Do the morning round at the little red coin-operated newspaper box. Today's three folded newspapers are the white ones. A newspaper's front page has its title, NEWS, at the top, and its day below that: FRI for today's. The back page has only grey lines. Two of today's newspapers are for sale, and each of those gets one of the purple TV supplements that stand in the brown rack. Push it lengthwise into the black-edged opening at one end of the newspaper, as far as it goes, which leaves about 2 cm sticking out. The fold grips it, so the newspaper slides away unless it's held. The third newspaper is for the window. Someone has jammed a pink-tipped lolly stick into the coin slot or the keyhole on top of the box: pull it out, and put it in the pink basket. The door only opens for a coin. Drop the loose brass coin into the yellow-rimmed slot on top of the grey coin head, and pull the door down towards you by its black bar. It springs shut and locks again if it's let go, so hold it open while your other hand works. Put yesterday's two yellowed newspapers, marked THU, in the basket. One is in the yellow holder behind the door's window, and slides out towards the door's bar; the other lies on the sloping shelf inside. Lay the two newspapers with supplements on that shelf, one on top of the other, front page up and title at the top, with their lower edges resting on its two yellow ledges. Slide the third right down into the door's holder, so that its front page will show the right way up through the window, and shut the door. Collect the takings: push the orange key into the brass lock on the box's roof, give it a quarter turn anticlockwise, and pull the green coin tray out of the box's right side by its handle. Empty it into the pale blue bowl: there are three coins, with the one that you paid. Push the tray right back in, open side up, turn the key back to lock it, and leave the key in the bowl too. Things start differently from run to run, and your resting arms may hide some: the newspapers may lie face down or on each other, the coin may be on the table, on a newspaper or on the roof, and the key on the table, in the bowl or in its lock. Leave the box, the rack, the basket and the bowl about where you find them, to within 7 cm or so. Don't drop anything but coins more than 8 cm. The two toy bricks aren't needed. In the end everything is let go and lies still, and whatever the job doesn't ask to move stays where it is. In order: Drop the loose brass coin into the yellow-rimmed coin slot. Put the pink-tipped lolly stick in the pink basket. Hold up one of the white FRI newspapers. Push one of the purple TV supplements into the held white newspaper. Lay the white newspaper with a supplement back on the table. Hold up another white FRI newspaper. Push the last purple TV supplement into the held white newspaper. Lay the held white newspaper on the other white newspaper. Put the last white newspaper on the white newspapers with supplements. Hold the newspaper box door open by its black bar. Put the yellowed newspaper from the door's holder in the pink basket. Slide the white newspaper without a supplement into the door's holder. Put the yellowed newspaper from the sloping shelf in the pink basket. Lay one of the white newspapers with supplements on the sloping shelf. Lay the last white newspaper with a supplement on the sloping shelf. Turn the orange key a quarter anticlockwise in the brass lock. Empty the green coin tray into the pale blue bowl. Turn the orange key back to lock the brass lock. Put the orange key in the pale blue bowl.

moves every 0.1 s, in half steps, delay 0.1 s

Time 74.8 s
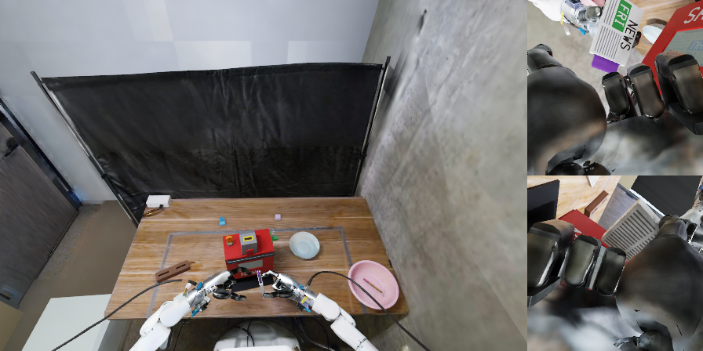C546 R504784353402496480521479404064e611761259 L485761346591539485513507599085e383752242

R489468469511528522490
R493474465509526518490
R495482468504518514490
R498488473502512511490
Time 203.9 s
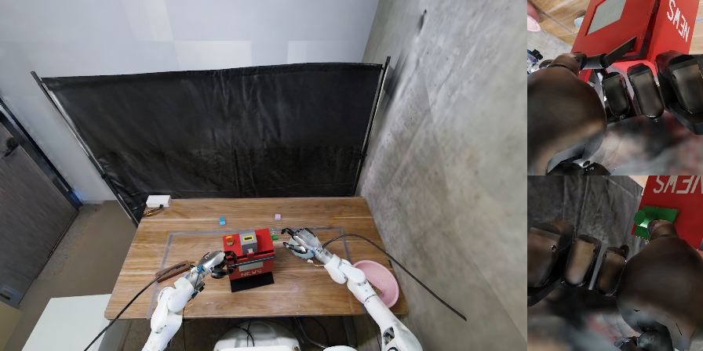C546 R528770406418548532515571431037e616750290 L474763370573568512487496599012e400773253

L491504520496498500491
L491504517
L494504513
L493506509
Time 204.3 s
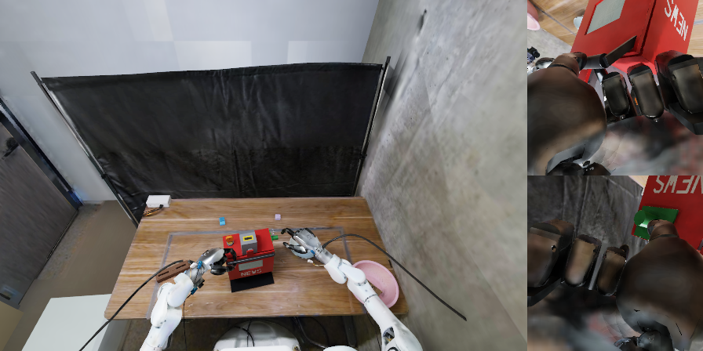C546 R528770406418548532515571431036e616750290 L473762373573567510487499599012e399773257

L495506503
L495506503
L495506503
L495506503
L494506501
L496506500
L496506500
L494506501
L494506501
L496506500
L496506500
L494506501
L494506501498500501533
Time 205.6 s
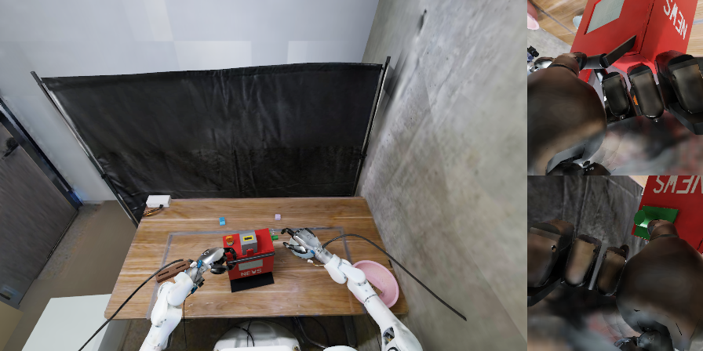C546 R528770406418548532515571431036e616750290 L473762374573567510487499599012e399773258

L496506500498500501533
L497506502498500501522
L502504499
hold
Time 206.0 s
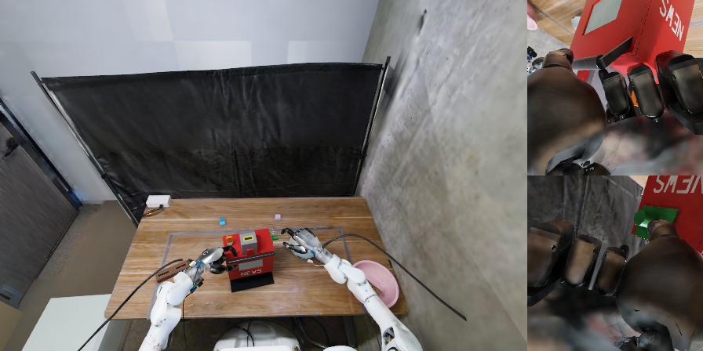C546 R528770406418548532515571431036e616750290 L472763374573568510486500599040e399773258

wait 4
L479480496
L459460494
L439456506502492499500
L436460513500486496500
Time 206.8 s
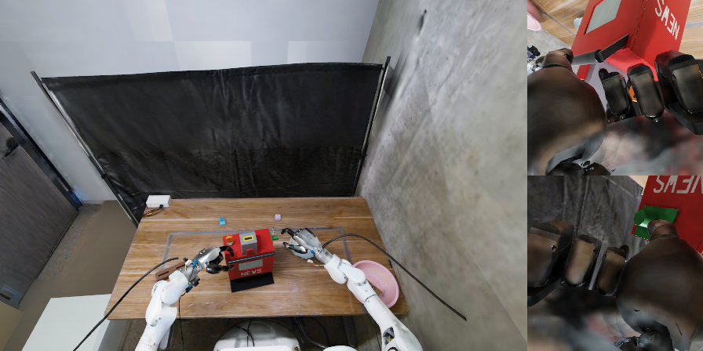C546 R528770406418548532515571431036e616750290 L468759373573568509487501599040e398772259

L440468529495478491500
L449472542493472488500
L469466553495480496500
L488460558499488505500
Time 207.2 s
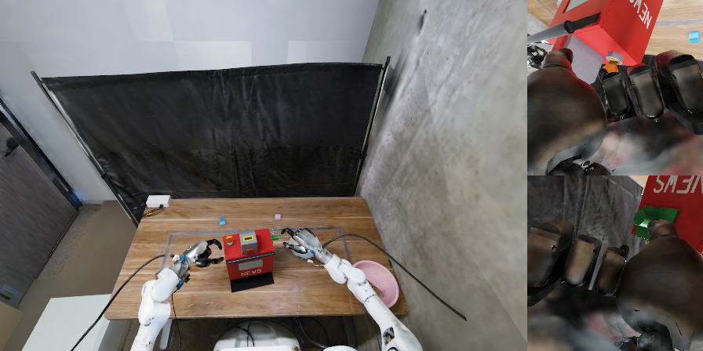C546 R528770406418548532515571431036e616750290 L456753381575564518471507595040e397771264

L501464560502500515500
L508476551501508518500
L506484545500508516500
L503488528501504509500
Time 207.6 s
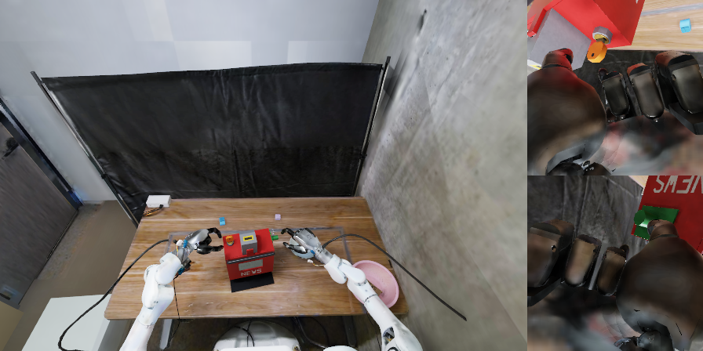C546 R528770406418548532515571431036e616750290 L456749390569571517472505596040e392766277

L502496522502506508500
L502502522502508511500
L499502522500506512500
L500500519501504509500
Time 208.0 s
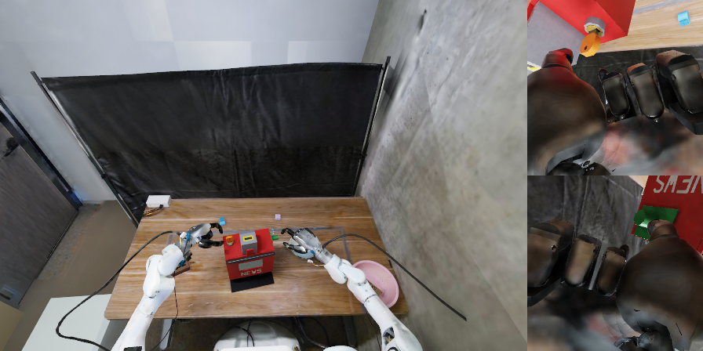C546 R528770406418548532515571431036e616750290 L457748394564575514476502597040e390762283

L500500516501506506500
L502502515500506507500
L500502516500504507500
L501500513501504506500
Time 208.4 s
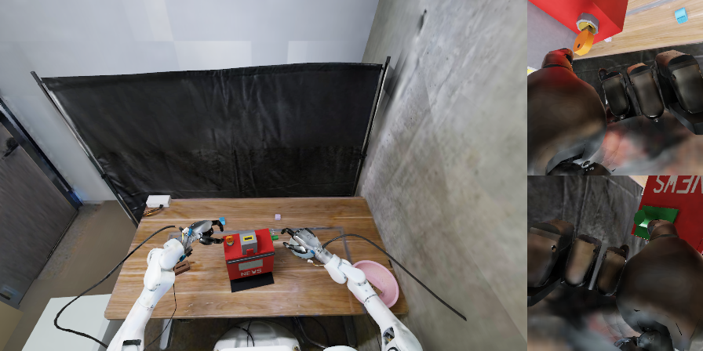C546 R528770406418548532515571431036e616750290 L457749397561579512479501598040e388759287

L500500507
hold
hold
hold
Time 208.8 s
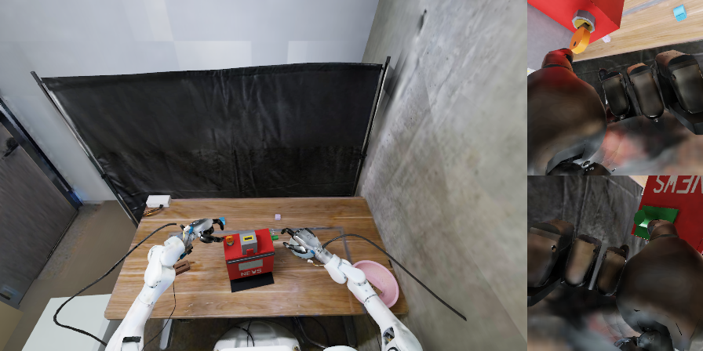C546 R528770406418548532515571431036e616750291 L457749399559580511481500598040e388758289

R484510508 L519520500500498500491
R472520515 L533538501500496500491
R475518513 L534536494
R478514511 L527532495
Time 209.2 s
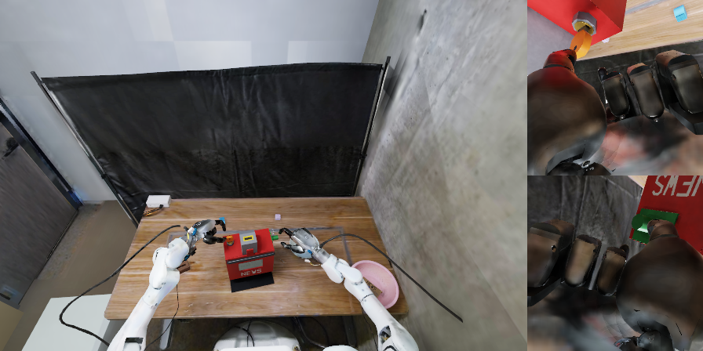C546 R524772408418548532515571431036e613753292 L461754399559580512479500598034e389760289

R477514512 L522528501
R476516510 L523530500
R481512507 L519524500
R484510505 L509514499
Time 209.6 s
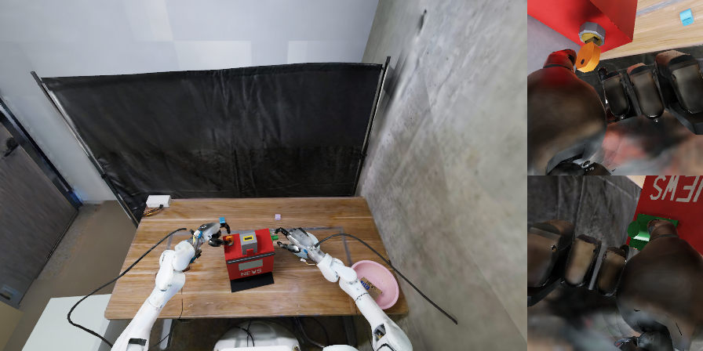C546 R521774409418548532515571431036e611756294 L464758400559580513479500598034e391761288

R486510504 L502506499
R486510504
R486508504
R484508505
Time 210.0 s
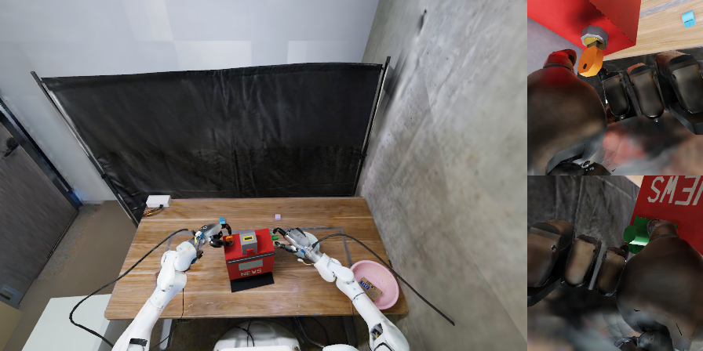C546 R518775410418548532515571431036e609757295 L465759399559580512479500598034e391762288

R486508504
R492506502
R498504501
hold
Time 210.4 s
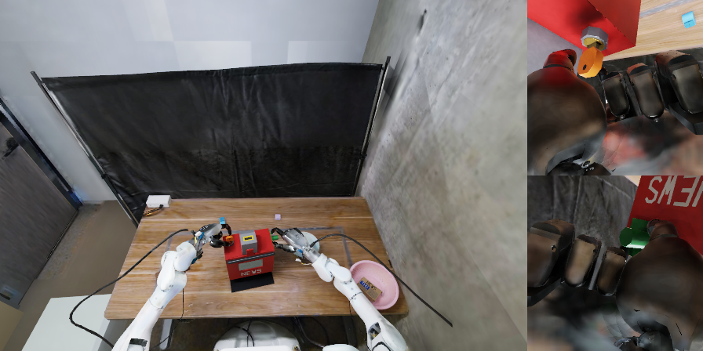C546 R516776411418548532515571431036e608758296 L465759399559580512479500598034e391762287

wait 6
L494502494502498492500
L490504487504498484500
L487508482503500482500
L484510481501500483500
L485508483501498490500
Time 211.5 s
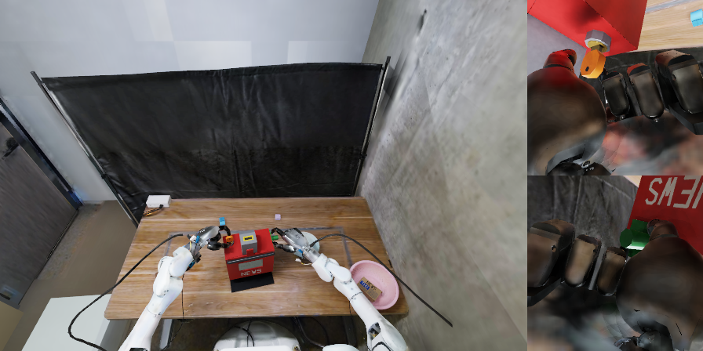C546 R516776411418548532515571431036e608759296 L464759397567573515479500598034e393766281

L490506483
L497502483
L497500483
L499500482
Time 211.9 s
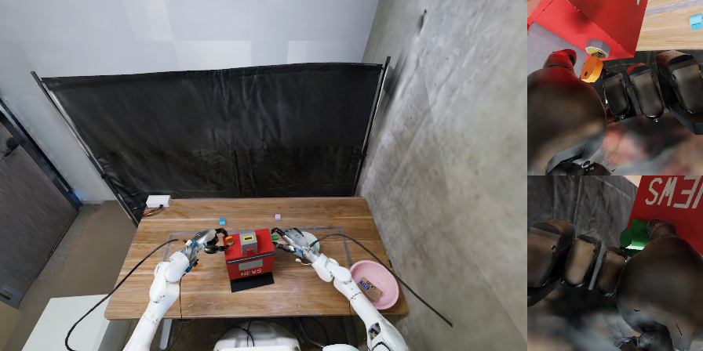C546 R516776411418548532515571431036e608759296 L461759394569571516477500597034e393768275

L503500482
L504502488
L506502487
L508502486
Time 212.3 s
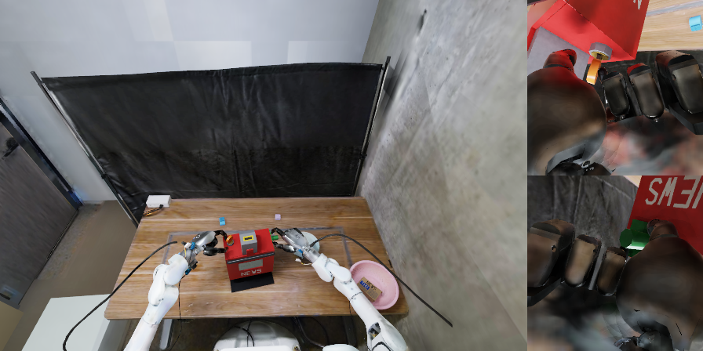C546 R516776411418548532515571431036e608759296 L461759392569571516477500597034e393768273

L509502488
L510502489
L513502487
L513502490
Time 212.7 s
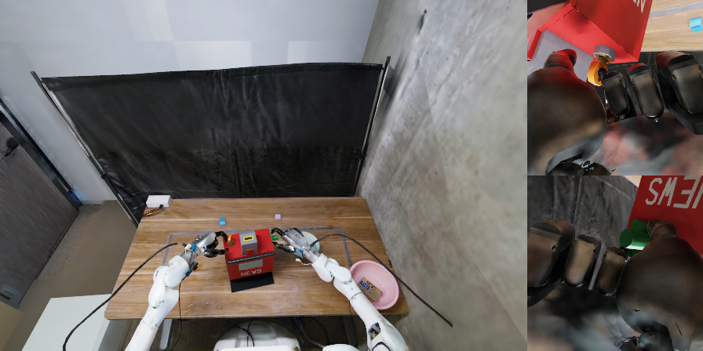C546 R516776411418548532515571431036e608759296 L462759390569571516477500597034e393768272

L510502494
L505502497
L505502497
L505502497
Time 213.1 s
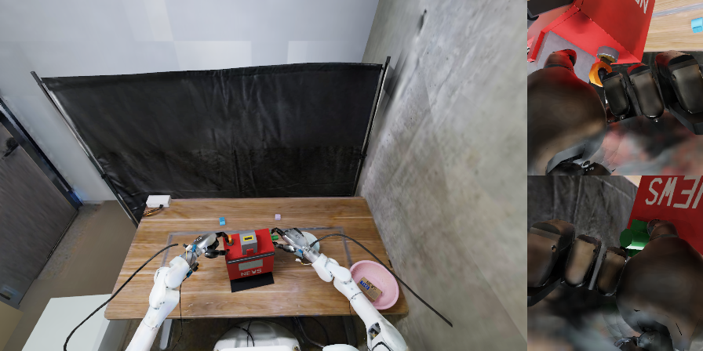C546 R516776411418548532515571431036e608759296 L463759390569571516477500597034e394768272

L505502497
hold
hold
R500500500500498500464 L488500500
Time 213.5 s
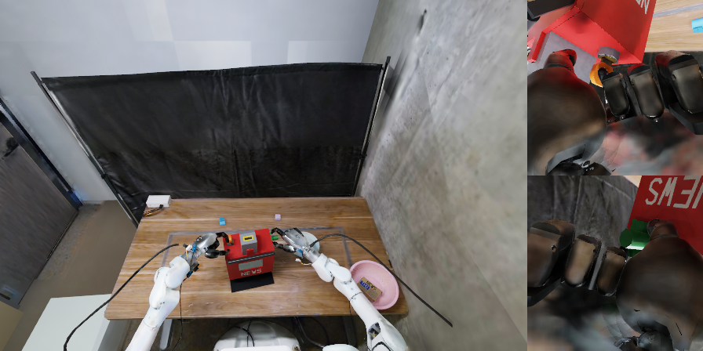C546 R516776411418548532515571431036e608759296 L463759389569571516478500597034e394768272

R500500500500498500464 L472500500500504500500
R500498500500500500486 L463500515
R499498498500500500486 L455500534
R508498502500500500486 L470498525
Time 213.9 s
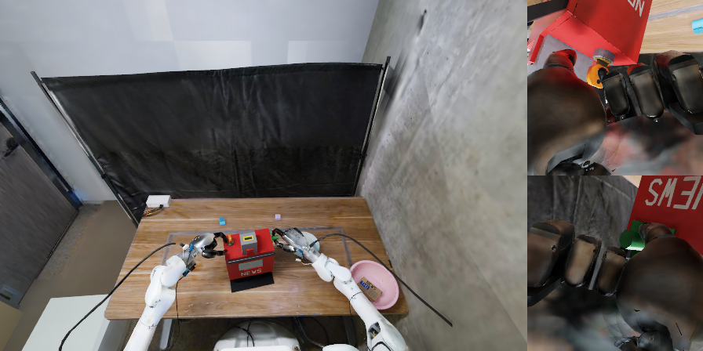C546 R516777411418548532515571431017e608758296 L459760391569571513480501598034e393768271

R519498505 L485494514
R527498507 L493494504
R528500509 L493496504
R545500513 L493496504
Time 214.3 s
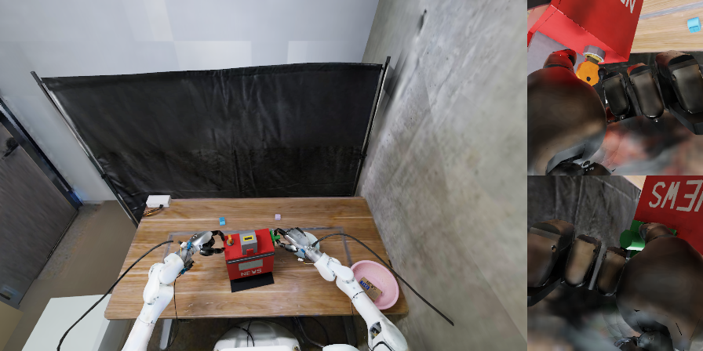C546 R519777411418548531515571431017e609757296 L458760392569571514480501598034e393768272

R563500516 L493496504
R574500519 L495498503
R572500520 L497498502
R572500520
